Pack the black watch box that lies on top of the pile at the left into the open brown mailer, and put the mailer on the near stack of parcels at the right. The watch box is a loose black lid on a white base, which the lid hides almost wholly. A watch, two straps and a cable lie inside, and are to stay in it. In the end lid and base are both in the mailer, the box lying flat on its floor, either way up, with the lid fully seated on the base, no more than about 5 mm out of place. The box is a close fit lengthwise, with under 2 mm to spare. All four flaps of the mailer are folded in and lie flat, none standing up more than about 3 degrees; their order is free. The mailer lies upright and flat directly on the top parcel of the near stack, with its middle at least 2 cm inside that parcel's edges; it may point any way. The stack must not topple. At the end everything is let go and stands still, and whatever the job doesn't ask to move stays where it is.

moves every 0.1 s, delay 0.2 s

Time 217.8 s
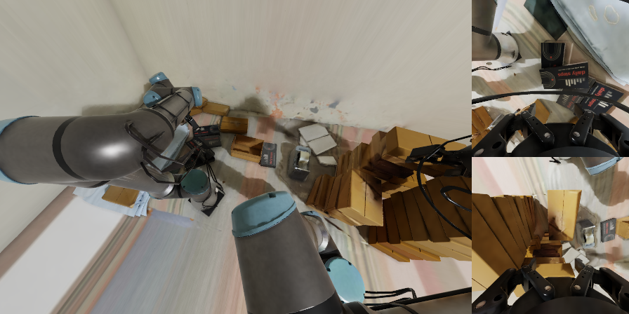C554 R647589304525588541416500554087 L441641403537593496446525580088

L498502499
hold
hold
hold
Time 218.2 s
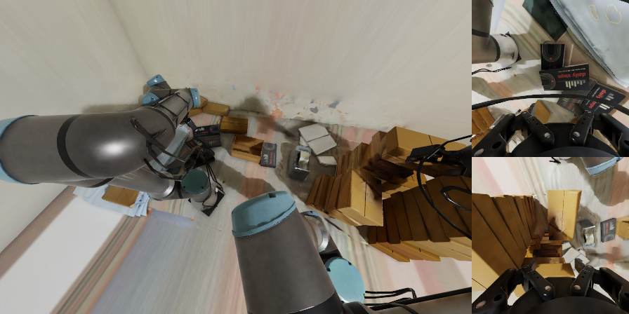C554 R647589304525588541416500554087 L440642403539592496447526580088

hold
L500501501
L499503502502502499500
L498506505504504498500
L496511508507506497500
L494515511510509496500
L492520513514512495500
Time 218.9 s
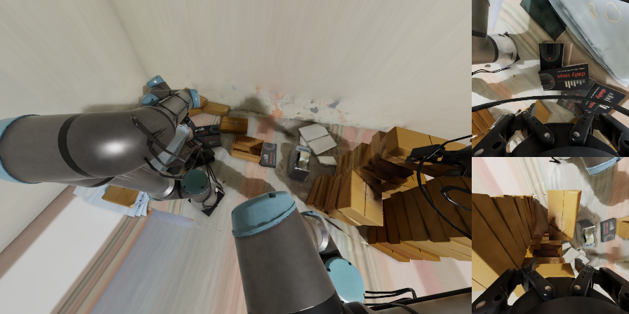C554 R647589304525588541416500554087 L440643404540592497448525582088

L490523515518515494500
L488526516521517494500
L485529516524519494500
L483530515527521495500
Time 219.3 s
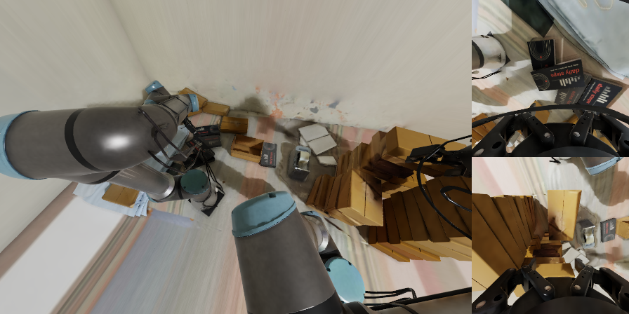C554 R647589304525588541416500554087 L437649407544589505460515591088

L481531513530523496500
L480531510532524498500
L479530508535524499500
L478528504536525501500
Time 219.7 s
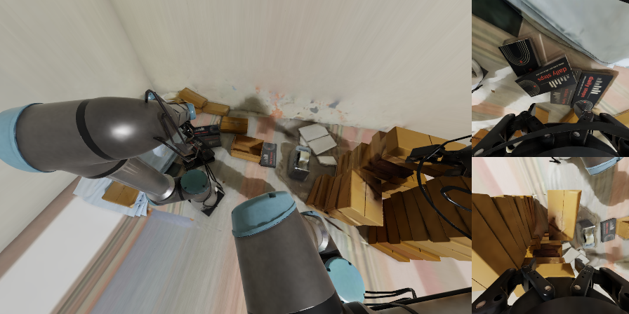C554 R647589304525588541416500554087 L434655411549586516475496597088

L478526501538525503500
L478523497539524506500
L479520493539523508500
L480517490539522510500
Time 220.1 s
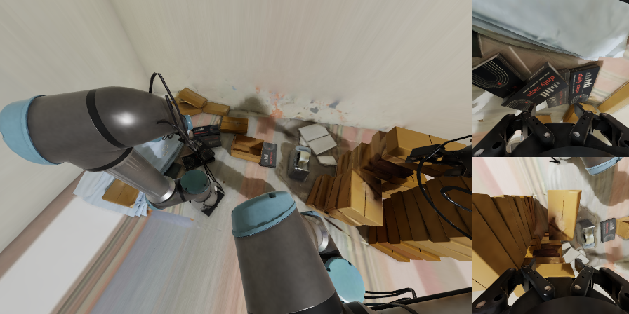C554 R647589304525588541416500554087 L428662412554579530496467594088

L482514487538521512500
L484511485537520513500
L486508483535519514500
L489506482533517515500
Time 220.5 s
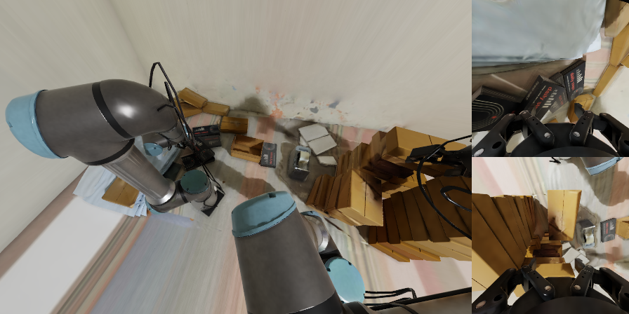C554 R647589304525588541416500554087 L424666409555571545516439578088

L491503482531516515500
L493502482528514515500
L494500483524512513500
L496499485521510512500
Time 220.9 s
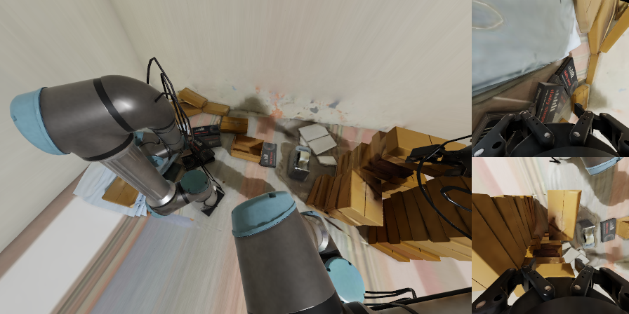C554 R647589304525588541416500554087 L421668405554564556534424555088

L497499488516507510500
L498499491512505507500
L499499495507503505500
L499499497504502503500
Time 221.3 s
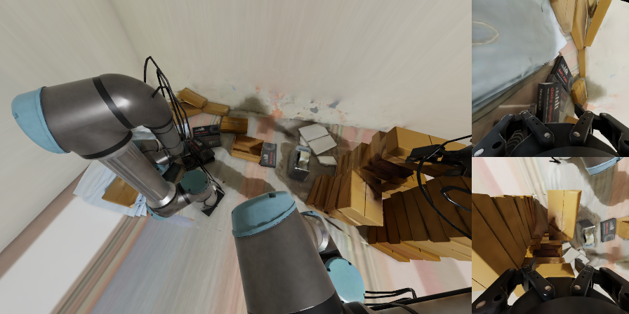C554 R647589304525588541416500554087 L420668401552559562545419538088

hold
hold
hold
hold
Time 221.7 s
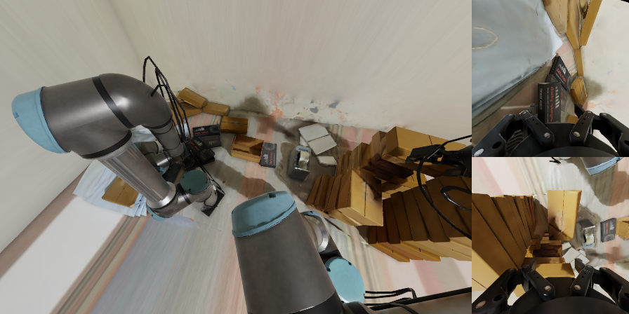C554 R647589304525588541416500554087 L420668401552558563547419535088

hold
L500501501500500499483
L500502501500500499483
L501503502500500499483
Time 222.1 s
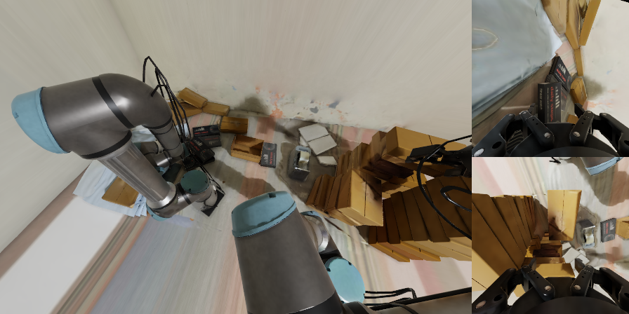C554 R647589304525588541416500554087 L420667401552558563548419535088

L500503502
L500504502500500500490
L500504503
L501504503
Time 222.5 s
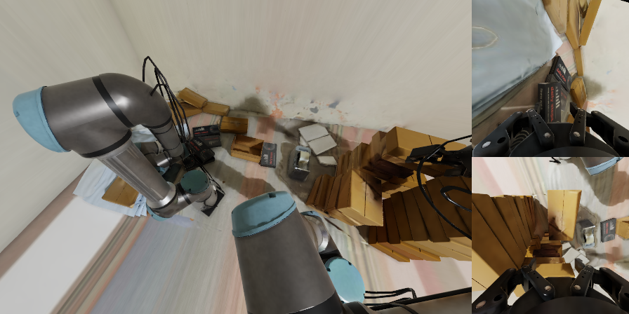C554 R647589304525588541416500554087 L420668401552558563547419535071

L501504503
L501504503
L501505502
L501505502
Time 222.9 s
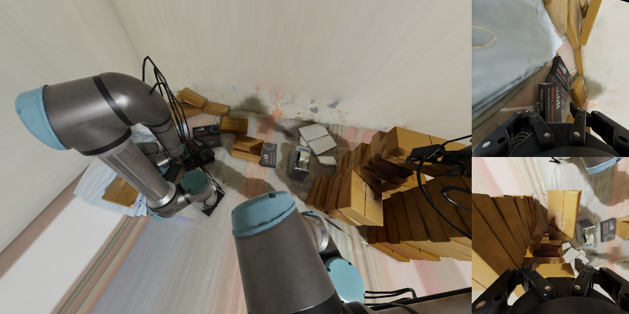C554 R647589304525588541416500554087 L420669401552557563547419535071

L501505502
L501505502
L501505502
L501505502
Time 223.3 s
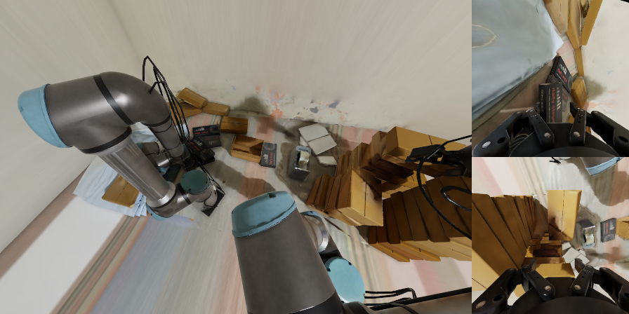C554 R647589304525588541416500554087 L420670402552557563547419535071

L501505502
L501505502
L501505502
L501505502
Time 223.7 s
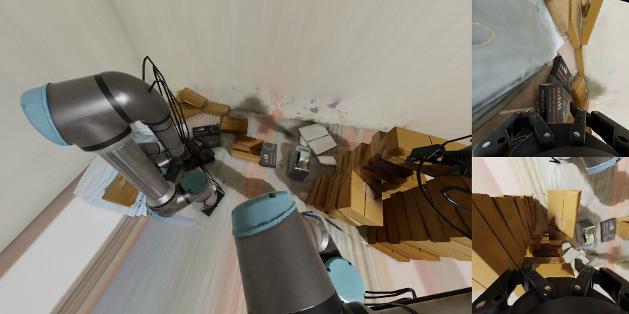C554 R647589304525588541416500554087 L420671402552557563547419535071

L501505502
L501505502
L501505502
L501505502
